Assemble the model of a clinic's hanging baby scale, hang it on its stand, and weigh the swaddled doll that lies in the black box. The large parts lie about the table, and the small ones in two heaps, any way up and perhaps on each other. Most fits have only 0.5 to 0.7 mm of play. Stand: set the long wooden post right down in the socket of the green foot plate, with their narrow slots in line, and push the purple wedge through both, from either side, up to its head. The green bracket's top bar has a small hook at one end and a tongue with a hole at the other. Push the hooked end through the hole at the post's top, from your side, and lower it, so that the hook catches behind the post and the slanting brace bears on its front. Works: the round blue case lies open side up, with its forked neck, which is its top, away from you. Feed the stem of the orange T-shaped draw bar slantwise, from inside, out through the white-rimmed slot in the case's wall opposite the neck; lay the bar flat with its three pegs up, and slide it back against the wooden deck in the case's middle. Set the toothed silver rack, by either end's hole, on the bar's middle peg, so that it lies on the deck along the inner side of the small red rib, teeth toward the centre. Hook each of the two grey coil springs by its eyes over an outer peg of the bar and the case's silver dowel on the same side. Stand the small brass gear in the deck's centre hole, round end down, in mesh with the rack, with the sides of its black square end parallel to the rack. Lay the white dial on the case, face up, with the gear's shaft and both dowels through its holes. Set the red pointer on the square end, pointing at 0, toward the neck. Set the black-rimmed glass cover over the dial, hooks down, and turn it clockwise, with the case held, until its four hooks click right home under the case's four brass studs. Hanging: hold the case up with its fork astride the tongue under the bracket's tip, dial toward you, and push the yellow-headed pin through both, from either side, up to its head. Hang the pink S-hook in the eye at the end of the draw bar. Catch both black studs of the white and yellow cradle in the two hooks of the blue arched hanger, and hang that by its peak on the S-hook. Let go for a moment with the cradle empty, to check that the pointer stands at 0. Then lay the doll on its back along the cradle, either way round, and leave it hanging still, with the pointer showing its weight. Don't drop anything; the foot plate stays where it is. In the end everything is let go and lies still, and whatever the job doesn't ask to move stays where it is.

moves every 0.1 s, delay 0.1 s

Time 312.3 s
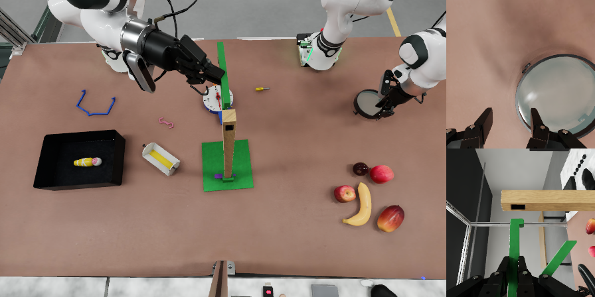C570 R496594325587501451498600498014e373564444 L669713370500600500538500592051e637563447

R504498491502503498490
R502498493502503498490
R501499494502503498490
R501499494502503499490
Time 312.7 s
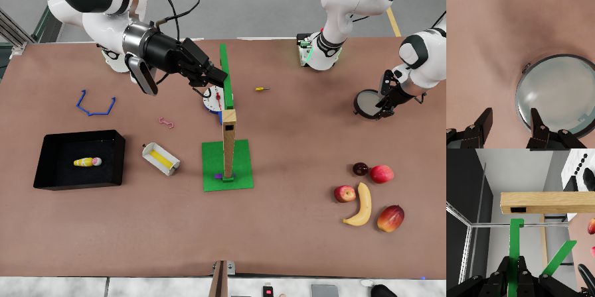C570 R497594323587500451499600499014e374565442 L669713370500600500538500592051e637563447

R501500494501503499490
R501500494501503499490
R501501496
R501501497
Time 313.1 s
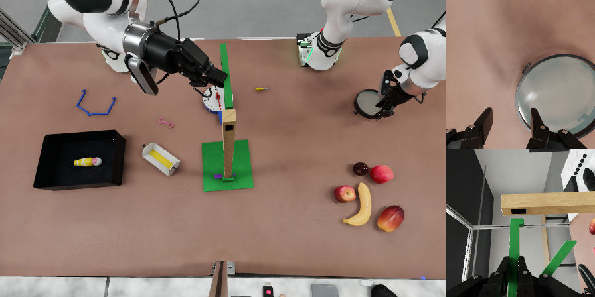C570 R497594322587500450501600501014e374565441 L669713370500600500538500592051e637563447

R500501498
hold
hold
hold
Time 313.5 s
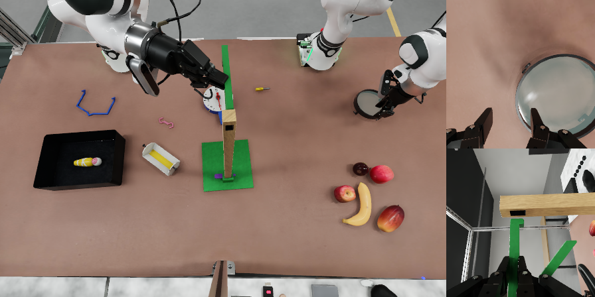C570 R498594322586500449501600500014e375565441 L669713370500600500538500592051e637563447

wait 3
R500500500
R499500500
R498501499
R497501498500499500490
R497502496
R497502495
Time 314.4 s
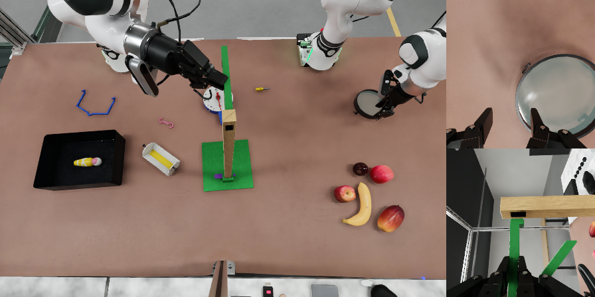C570 R497594321586500448500600500014e375565441 L669713370500600500538500592051e637563447

R499502495
R500502495
R502501495
R503500495
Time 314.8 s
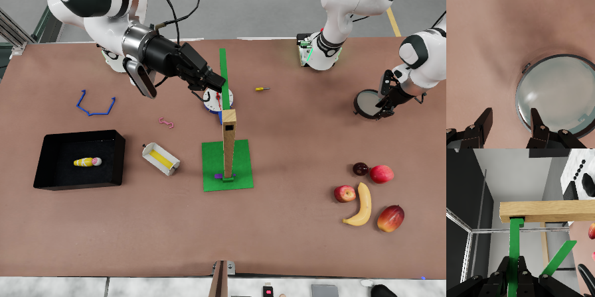C570 R496594320585500448500600500014e375565440 L669713370500600500538500592051e637563447

R503500494500497500490
R503500494500497501490
R503501493500497501490
R503501493500497501490
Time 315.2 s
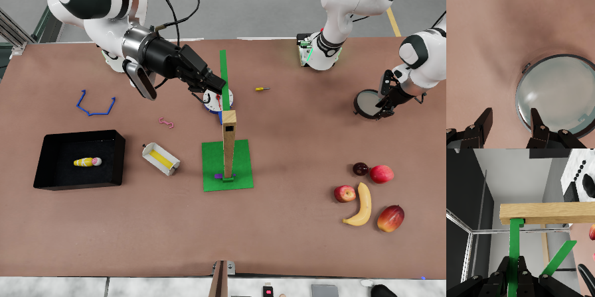C570 R496594318585500448500600500014e375565439 L669713370500600500538500592051e637563447

R503501493500497501490
R503501494500497501490
R502501495500497501490
R502501495500497500490
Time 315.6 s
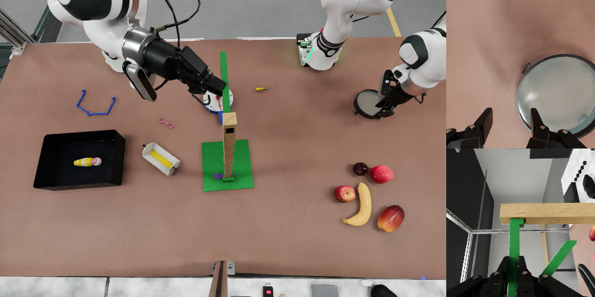C570 R497594317585500448500600499014e375565438 L669713370500600500538500592051e637563447

R502501495500497500490
R502501495500497500490
R502501495500497500490
R502501495
R501501495
